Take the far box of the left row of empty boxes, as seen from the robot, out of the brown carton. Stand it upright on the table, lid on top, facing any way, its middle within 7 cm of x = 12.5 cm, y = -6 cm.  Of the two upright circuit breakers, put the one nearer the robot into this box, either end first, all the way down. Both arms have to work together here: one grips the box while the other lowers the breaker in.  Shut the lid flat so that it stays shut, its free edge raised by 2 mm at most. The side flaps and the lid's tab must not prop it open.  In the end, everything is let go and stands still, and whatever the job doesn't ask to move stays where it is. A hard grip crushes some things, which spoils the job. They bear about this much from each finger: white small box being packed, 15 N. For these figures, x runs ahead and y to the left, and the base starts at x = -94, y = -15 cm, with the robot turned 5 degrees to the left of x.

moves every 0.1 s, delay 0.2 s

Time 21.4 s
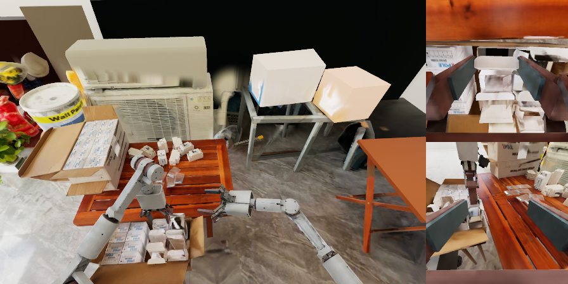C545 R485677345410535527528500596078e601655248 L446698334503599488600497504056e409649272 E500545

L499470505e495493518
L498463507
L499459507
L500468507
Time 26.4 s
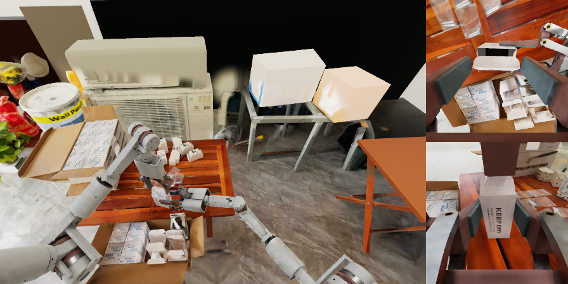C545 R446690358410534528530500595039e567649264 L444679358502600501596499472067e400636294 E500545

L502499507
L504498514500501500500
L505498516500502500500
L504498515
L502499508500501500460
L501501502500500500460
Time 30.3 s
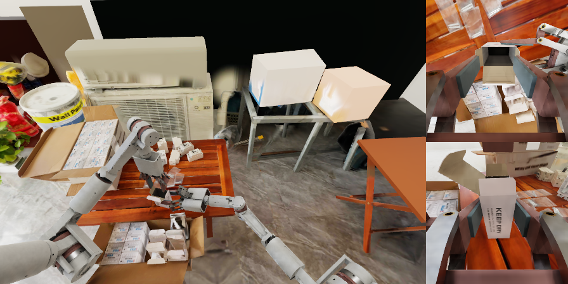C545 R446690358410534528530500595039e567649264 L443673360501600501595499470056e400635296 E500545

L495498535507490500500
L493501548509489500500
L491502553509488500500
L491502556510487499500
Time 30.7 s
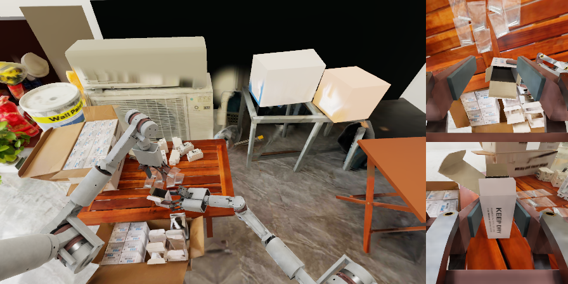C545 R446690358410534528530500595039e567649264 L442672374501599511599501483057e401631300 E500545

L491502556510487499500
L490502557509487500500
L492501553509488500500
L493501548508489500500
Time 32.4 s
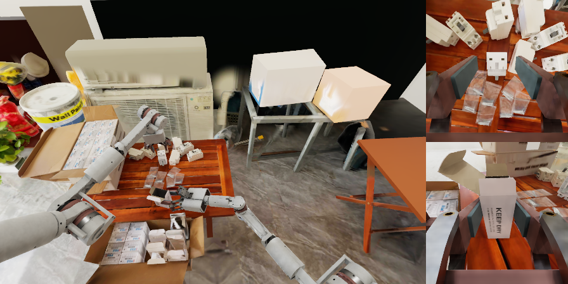C545 R446690358410534528530500595039e567649264 L435682415494594534598499518053e406622309 E500545

L499514504
L499508502
hold
hold
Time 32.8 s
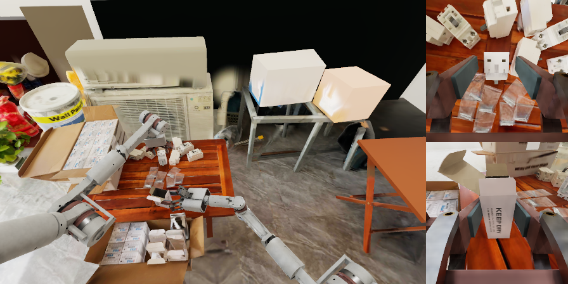C545 R446690358410534528530500595039e567649264 L435687416494594534598500518053e406622309 E500545

hold
L500500500500499500468
L500500500500499500468
L501500500500500500479
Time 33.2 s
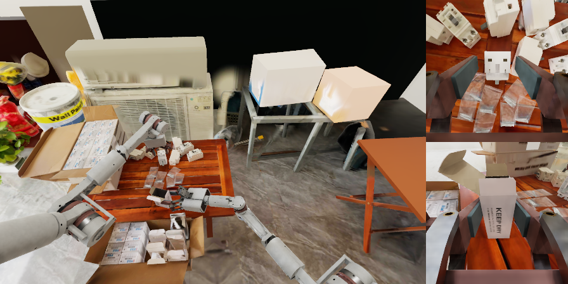C545 R446690358410534528530500595039e567649264 L435687416494594534598499519042e406622309 E500545

L500500500500500500490
L500501500500500500490
L500500500500500500490
L500491500
L500483500
L500470501
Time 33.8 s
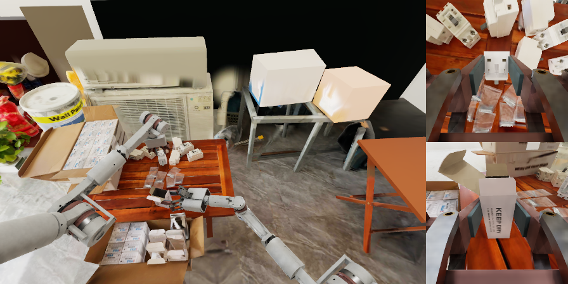C545 R446690358410534528530500595038e567649264 L435686416494594534598500519032e406622309 E500545

L500460501
L501458499
L501458498
L501469492501497499490
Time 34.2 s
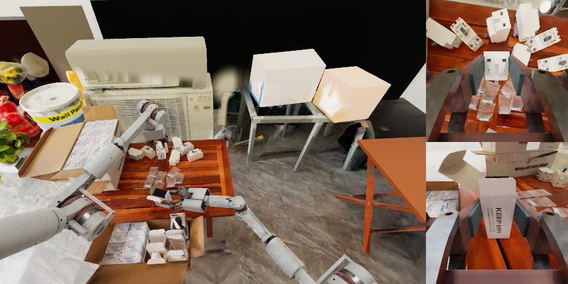C545 R446690358410534528530500595038e567649264 L435671416494594534598500519032e406619311 E500545

L502478486502493499490
L504487476502486497490
L504492468503481496490
L506495456504478496490e508527476
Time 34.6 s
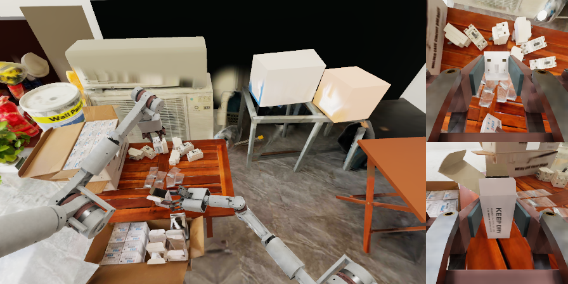C545 R446690358410534528530500595038e567649264 L435659410491593535595497531032e407621309 E500545

L509497446504474495490e511530470
L509498443504473495490
L510498443505473495490
L510499443504473494490
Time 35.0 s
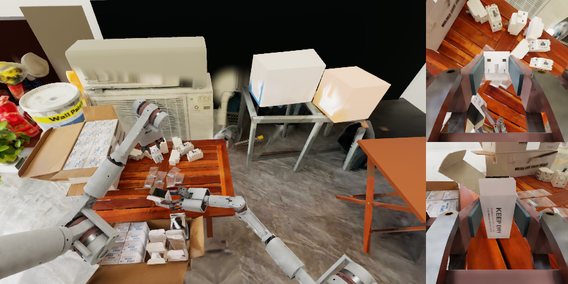C545 R446690358410534528530500595038e567649264 L436657388483592536575488565032e413632298 E500545

L510497442504472494490e518519470
L509499450504477495490e510514477
L507499460504481497490
L505503473502487497490
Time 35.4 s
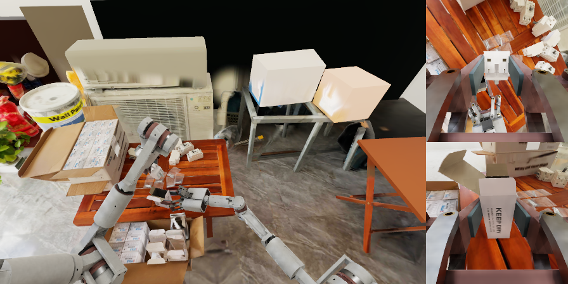C545 R446690358410534528530500595038e567649264 L439655364476591533541479589032e421640286 E500545

L504507484501493498490
L501512491500497499490e485505498
L501515495e478505501
L498515498
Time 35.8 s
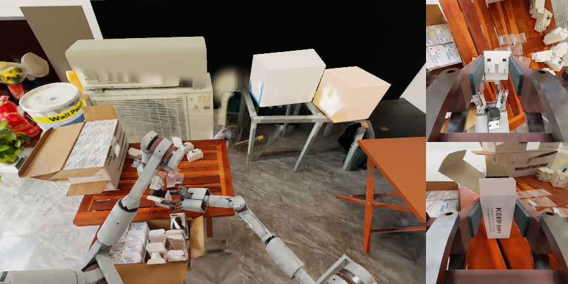C545 R446690358410534528530500595038e567649264 L442659355475592531528476593032e423643280 E500545

L499515498
L499509499
L499503499e494500502
Le495499503
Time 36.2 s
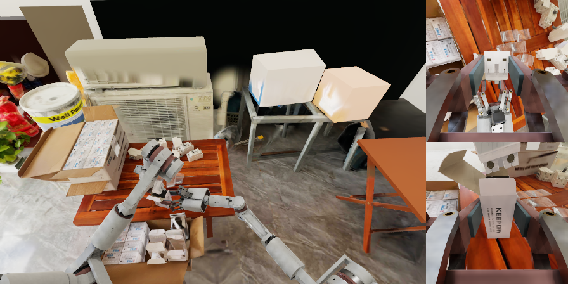C545 R446690358410534528530500595038e567649264 L441663355475591532528475593032e418645279 E500545

hold
hold
hold
hold
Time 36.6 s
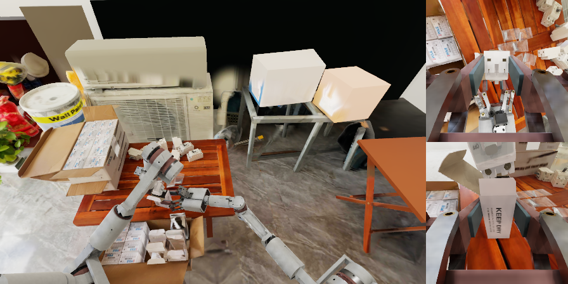C545 R446690358410534528530500595038e567649264 L441664355475592532528476593032e417645279 E500545

hold
L500502501
L501503501
L500504501
L500503501e490499506
L500503501e488498507
L498503502
L499503501
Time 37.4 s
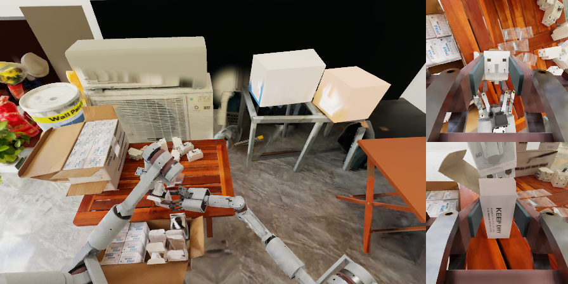C545 R446690358410534528530500595038e567649264 L441665355475592532528476593032e415645280 E500545

L500503500
L499502499
L498501497e491499504
L499501497e490499505
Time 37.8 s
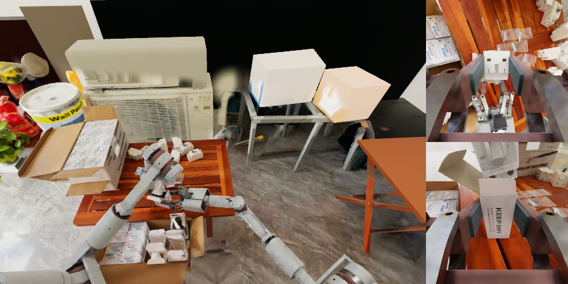C545 R446690358410534528530500595038e567649264 L440665356475591532528475593032e413645281 E500545

L498501497
L499501498
L499502500498500501490
L500502502497500501490
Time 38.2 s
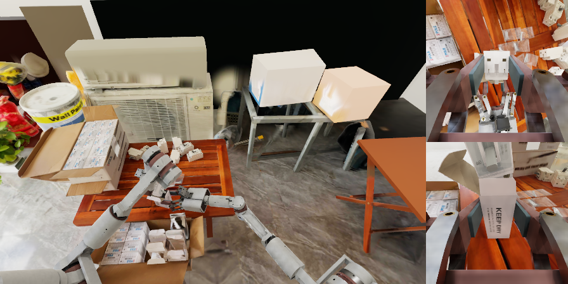C545 R446690358410534528530500595038e567649264 L440666355475591532528475593032e411644281 E500545

L500502503497500501490
L500502503497500501490e497494511
L500502503497500501490e496493512
L499501503
